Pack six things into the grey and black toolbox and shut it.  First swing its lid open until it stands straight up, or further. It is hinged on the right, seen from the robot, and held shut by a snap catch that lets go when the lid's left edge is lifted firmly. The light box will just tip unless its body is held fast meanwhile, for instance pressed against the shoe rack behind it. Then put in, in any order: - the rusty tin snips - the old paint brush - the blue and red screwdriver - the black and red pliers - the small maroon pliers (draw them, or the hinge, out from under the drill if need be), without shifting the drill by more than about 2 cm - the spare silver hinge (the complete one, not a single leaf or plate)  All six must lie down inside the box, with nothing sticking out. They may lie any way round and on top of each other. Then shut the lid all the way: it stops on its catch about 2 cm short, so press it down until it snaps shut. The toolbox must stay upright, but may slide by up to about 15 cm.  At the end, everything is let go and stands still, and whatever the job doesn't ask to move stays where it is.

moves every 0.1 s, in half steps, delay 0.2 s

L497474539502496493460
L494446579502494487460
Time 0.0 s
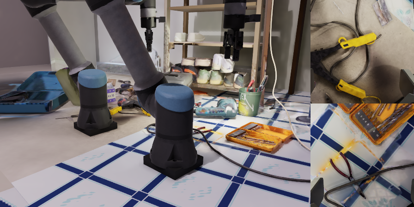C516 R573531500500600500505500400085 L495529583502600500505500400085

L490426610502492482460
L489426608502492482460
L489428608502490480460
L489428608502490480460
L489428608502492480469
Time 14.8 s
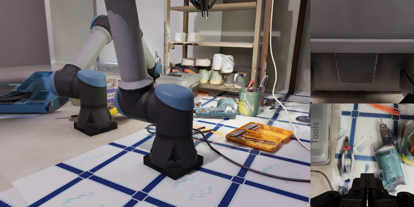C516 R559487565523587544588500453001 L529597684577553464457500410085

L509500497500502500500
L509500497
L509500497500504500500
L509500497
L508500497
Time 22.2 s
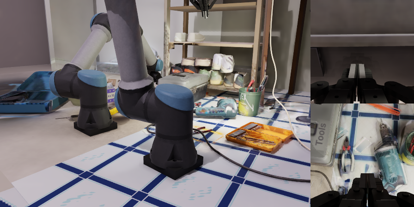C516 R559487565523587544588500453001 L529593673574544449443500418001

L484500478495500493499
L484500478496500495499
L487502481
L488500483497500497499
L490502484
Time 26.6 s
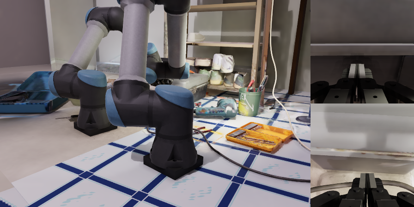C516 R519581607534577555586500448001 L521590661577534447443500418001

hold
R484520531
R449558584
R432576603
R453552565
R484516521
hold
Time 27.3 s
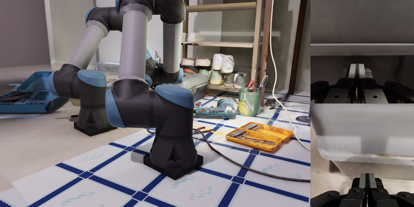C516 R510591620534577555586499448001 L521590661577534447443500418001

R499496503
R499496503
R499496503
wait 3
R501498502 L502498499
L503500497
R501498504 L503500497
L505498496
R503500503 L508496497
L508496497
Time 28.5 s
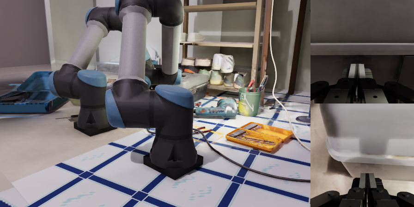C516 R510591621534577555586500448001 L521590661577534447443500418001

L508496497
R501502504 L507496495
R501502504 L507496495
R503502503 L507496495
R503504501 L507496495
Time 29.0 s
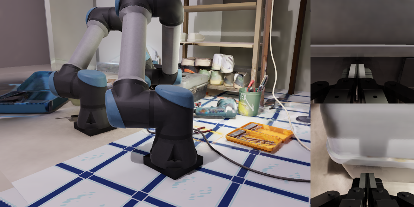C516 R510591621534576555586500448001 L522590661577534447444500417001

R503504501 L507496495
R503504501 L506494498
R503504501 L506494498
R503504503 L504494499
R501502504 L504494499
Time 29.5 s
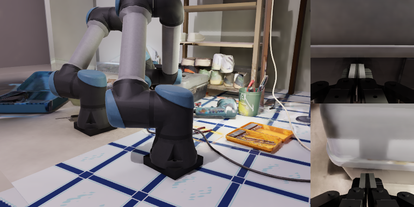C516 R510591622534576555586500448001 L523591660577534447444500417001

R501502504 L503494501
R501502504 L503496501
R503502503 L503496501
R503500503
R503500503
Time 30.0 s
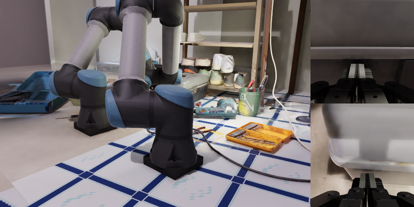C516 R511591623534577555586500448001 L523590660577534447443500418001

R503500503
R503500503
R503500503
R503502503
R503502503
R501500504
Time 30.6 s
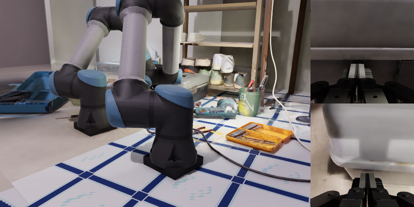C516 R511591623534577555586500448001 L523590660577534447443500418001

R502500506
R501500504
R500500500
R500500500
hold
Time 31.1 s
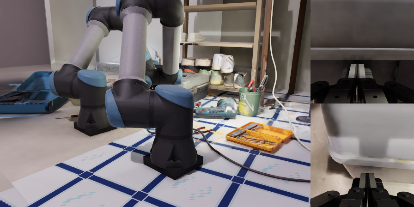C516 R511591623533577555586499448001 L523590660577534447443500418001

R499500496
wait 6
R500496500
R501496502
hold
hold
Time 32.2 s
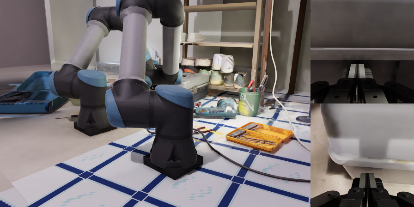C516 R511591623534577555586500448001 L523590660577534447443500418001

hold
hold
R501498502
R501496502502500499499
hold
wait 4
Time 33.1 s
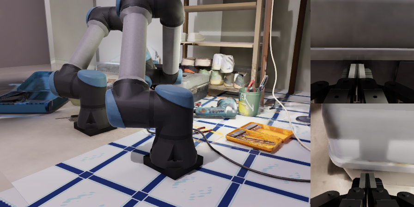C516 R511591623534576555586500448001 L523590660577534447443500418001

R501498502
hold
hold
hold
hold
hold
R501496502502500499499
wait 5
R503496501
R503496501
R503496501
R503496501
R503496501
R503496501
R503496501
R503496501
R503496501
R503496503
R503496503504502499499
R503496503
R503494503
R503496503
R503496503
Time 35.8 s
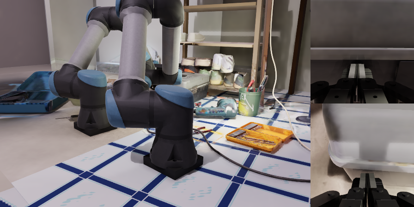C516 R511590623535575556585500448001 L523590660577534447443500418001

R503496503
R503496503
R503496503
R503496503
R503496503
R503494503
R503494503
R503494503
R503496503
R503496503
R503494503
R503496503
R503496503
R503496503
R503494503
R503494503
R503494503
R504494505
R504494505
R503494503
R503494503
R504494505
R504494505
R503494503
R503494503 L500496500
R504494505 L500490500
R504494505 L500488500
R503494503 L500486500
R503494503 L500486500
R504494505 L503484501
R503494503 L503486501
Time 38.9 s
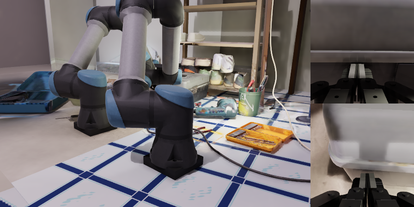C516 R511590623535575556585500448001 L523588660577534447443500418001

R503494503 L503484501
R503496503 L503482501
R503496503 L503482501
R503496503 L503482501
R503496503 L503482501
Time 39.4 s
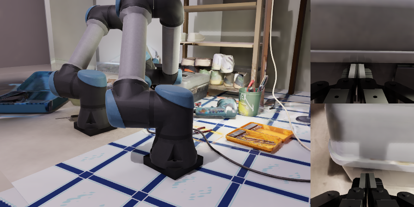C516 R511590624535575556585500448001 L523587660577535447443499418001

R503496503 L503482501
R503496503 L503482501
R503496503 L503482501
R503496503 L503482501
R503496503 L503488501
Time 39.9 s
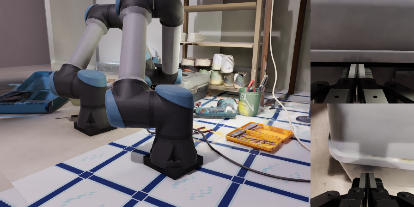C516 R511590624535575556585500448001 L523584660577535447443500418001

R503496503 L503492501
R503496503 L503494501
R503496503 L503494501
R503496503 L503496501
R503496503
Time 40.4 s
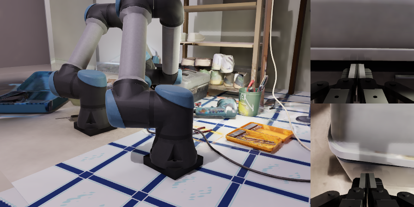C516 R511590624535575556585500448001 L523583660577534447443500418001

R503496503
R503496503
R503496503
R503496503 L502500499
R503496503 L503500497
R503496503 L505500496
R503496503 L504500494
R503496503 L510486492504500505499
R503496503 L513470489507500513499
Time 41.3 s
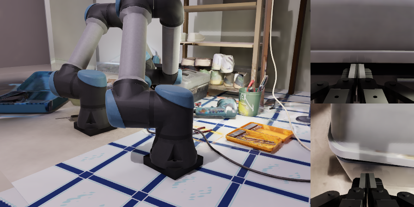C516 R511590624535575556585500448001 L524582660577534447443500418001

R503496503 L518460485510500516499
R503496503 L517462483510500518499
R503496503 L519462483510500516499
R503496503 L517460483510500518499
R503496503 L524442479515500524499
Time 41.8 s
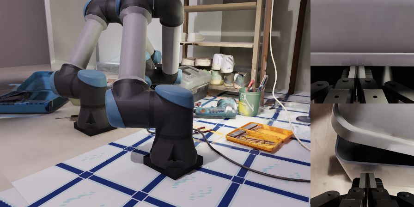C516 R511590624535575556585500448001 L528575658574545450443500418001

R503496503 L531426474521500531499
R503496503 L545416465523500536499
R503496503 L552418460526500537499
R503496503 L560426455526500537499
R503496503 L564430454526500537499
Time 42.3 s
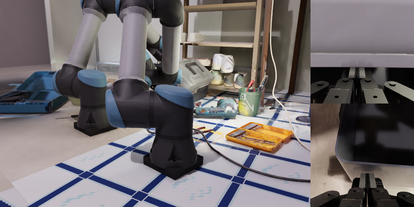C516 R511590624535575556585500448001 L535560652562566458443500418001

R503496503 L553454464518500527499
R503496503 L536472477513500519499
R503496503 L524488483508500512499
R503496503 L524486483508500512499
R503496503 L524486483507500513499
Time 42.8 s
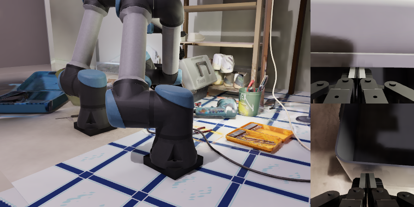C516 R511590624535575556585500448001 L546549645545584469443500418001

R503496503 L524486485506500511499
R503496503 L521488486506500511499
R503496503 L521490486508500510499
R503496503 L522492484508500510499
R503496503 L526492482508500510499
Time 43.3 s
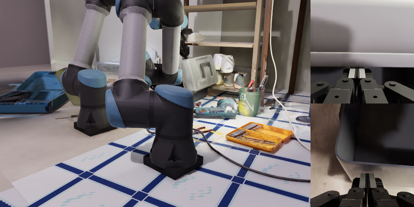C516 R511590624535575556585500448001 L552546641537589474443500418001

R503496503 L526492482508500512499
R503496503 L526492482508500512499
R503496503 L526492482508500512499
R503496503 L522494486506500511499
R503496503 L522496486505500509499
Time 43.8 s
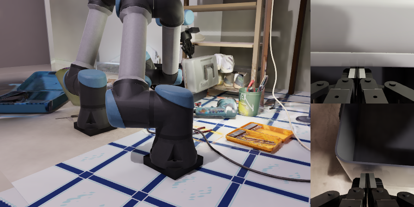C516 R511590624535575556585500448001 L557544637529593480443500418001

R503496503 L522500486505500509499
R503496503 L526504482508500510499
R503496503 L526504482508500510499
R503496503 L527506482506500511499
R503496503 L527506482506500511499
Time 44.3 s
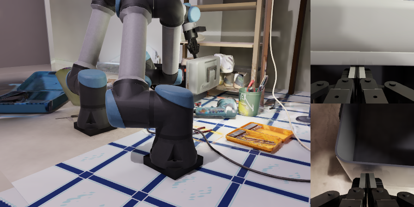C516 R511590624535575556585500448001 L563542633523596485444500417001

R503496503 L522506486503500509499
R506496504 L519506489
R506496504 L518506490
R508496504 L493476498
R508496504 L467446508
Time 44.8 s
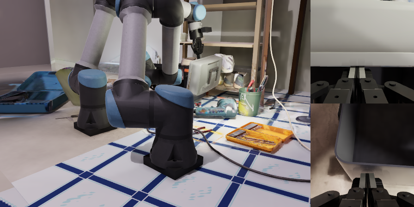C516 R511590624534575556586500448001 L567543631517598488444500417001

R510496503 L447422517
R508496504 L443420518
R505498502 L441420519
R505498502 L439420520
R505498502 L460450514
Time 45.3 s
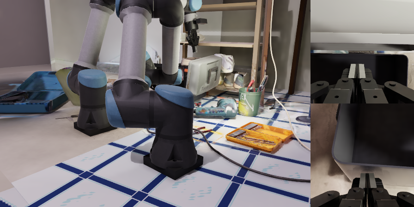C516 R511590624534575556585500448001 L558530633517598488444499417001

R505498502 L482478509
R505498502
R505498502
R505498502 L498502501
R505498502 L498502501
R505498502 L498502501
R505498502
R505498502
R505498502
R505498502
R500492494
R493488486
R492488484
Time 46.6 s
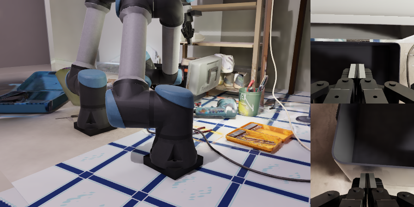C516 R511590624534575556585500448001 L552521635517598488444500417001

R486456467
R483422447
R507402425495500504499
R538414421490500508499
R564426416486498509499
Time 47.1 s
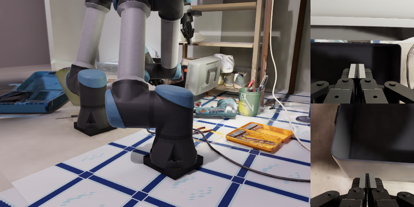C516 R509579617535575557585500448001 L552521635517598488444500417001

R566432417486498509499
R570434416486498507499
R571434418486500509499
R570434416486500507499
R570434416486500509499
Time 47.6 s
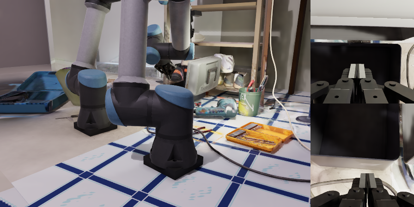C516 R523561599530582549585500448001 L552521635517598488444499417001

R570434416486500509499
R571434418486500509499
R571436418486500509499
R571434418486498509499
R571432418486498509499
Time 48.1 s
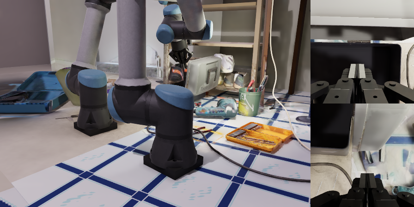C516 R542544579524589540585500447001 L552521635517598488444499417001

R569430420486500509499
R572430421486500507499
R572430421488500508499
R572430421488498508499
R571428420488500508499
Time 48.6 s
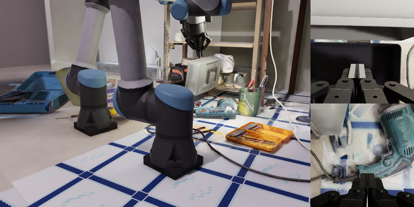C516 R557530562519593531585500448001 L552521635517598488444499417001

R572428421486500509499
R571428420488500508499
R572430421488500508499
R570430422488500508499
R570430422486500509499
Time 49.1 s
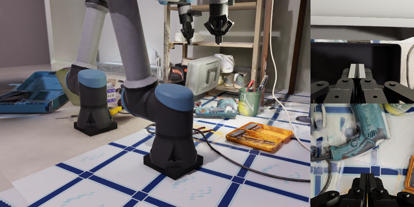C516 R573514544513597521585500448001 L552521635517598488444499417001

R572430421486500509499
R574430421486498509499
R574430421488500508499
R574432421488500508499
R572432421488500508499
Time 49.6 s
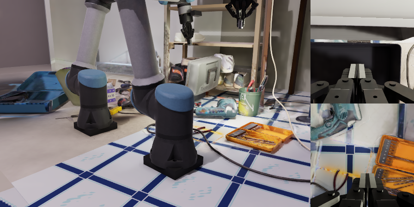C516 R590497526507599511585500448001 L552521635517598488444499417001

R547458452492498507499
R520484480
R499506503
R499504503
R499504503
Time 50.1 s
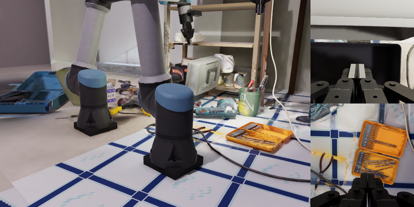C516 R601486514503600505585500448001 L552521635517598488444499417001

R501504502
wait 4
L500500500500500500540
L500500500500500500540
L500500500500500500540
L500500500500500500533
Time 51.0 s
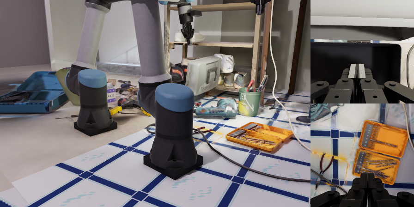C516 R601487514503600505585501448001 L552521635517598488444499417007

L500500500500500500522
L500500500500500500511
hold
hold
L498506505500498500500
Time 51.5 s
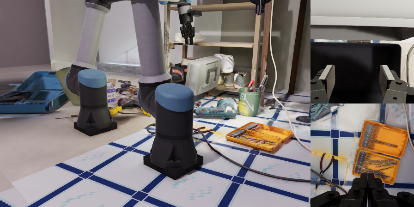C516 R601487514503600505585501448001 L552521635517598488444499417046

L494522519500488500500
L486546537501476502500
L476572557501462502500
L462594571501450504500
L448612582501440504500
L435624585501434504500
L422632585503428501500
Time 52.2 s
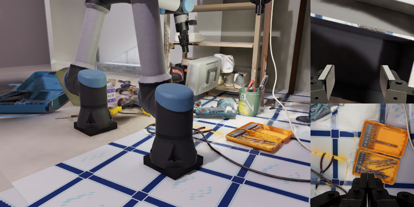C516 R601487514503600505585501448001 L547535645518598493466499406046

L408636581503424501500
L397638575502422499500
L389632565500422500500
L387626553501424497500
L388614542501428497500
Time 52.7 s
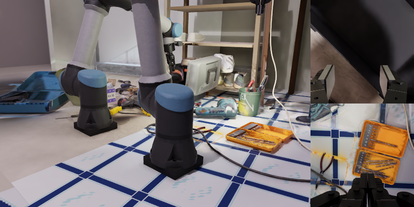C516 R601487514503600505585501448001 L527566664517598504523500403046

L392602530503434497500
L401586520501442497500
L417568512501452497500
L437550508501464497500
L462530505501478497500
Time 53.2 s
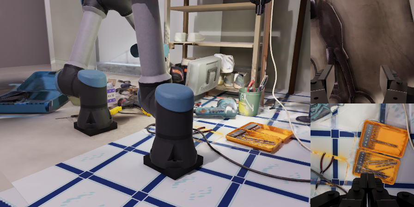C516 R601487514503600505585501448001 L503589671514598514569500427046

L484512502502490499500
hold
hold
L503498501
L503498501
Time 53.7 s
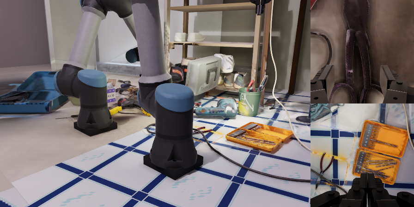C516 R601487514503600505585501448001 L496595672513598516578500437046

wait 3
L503520503
L508558510
L506576511500502500500
L505552507
L501518502
hold
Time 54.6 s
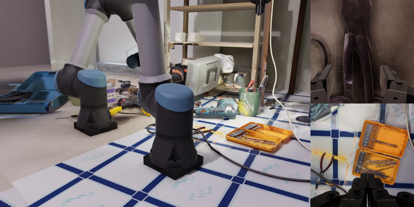C516 R601487514503600505585501448001 L497604673513598516577500437046

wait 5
L500502500
hold
hold
L500502500
hold
hold
hold
L500502500
hold
hold
L500502500
hold
hold
hold
L500502500
hold
L500504500
hold
hold
hold
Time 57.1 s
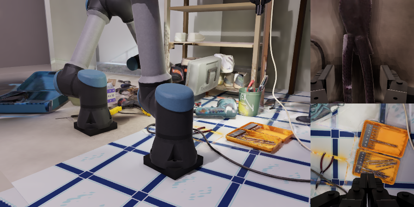C516 R601487514503600505585501448001 L497606674513598516577500436046

hold
L500502500
hold
L500504500
hold
hold
hold
hold
L500502500
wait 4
L500498500
L497496499
L497494499
L498494501
L501496502
L501496502
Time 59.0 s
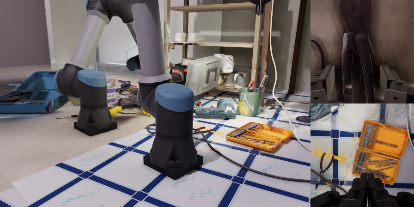C516 R601487514503600505585501448001 L496607673513598516577500436046

L503494501
L503494501
L503496501
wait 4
L501498502500500500460
L501498502500500500460
L500498500500500500460
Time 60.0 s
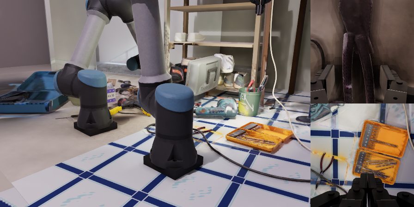C516 R601487514503600505585501448001 L497606673513598516577500436046

L500500500500500500468
L500500500500500500470
L500500500500500500470
L499502498500500500470
hold
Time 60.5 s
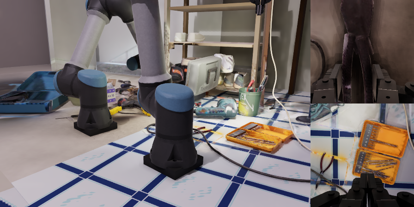C516 R601487514503600505585501448001 L497606674513598516577500436030

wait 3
L500490500
L500478500
L500438489
L500406481
L508380469
L514382467
L537390461500504500490
L553396458
